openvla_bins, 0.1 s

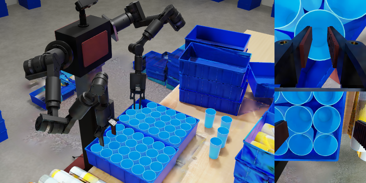R -144 239 1550, 3 83 56, -55 48 -69, 86. L -1 103 1913, -3 97 23, -100 -2 -4, 23. Camera 1268, 0 -83 -56

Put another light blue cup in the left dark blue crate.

128 128 128 128 128 128 255 128 123 125 128 128 128 21
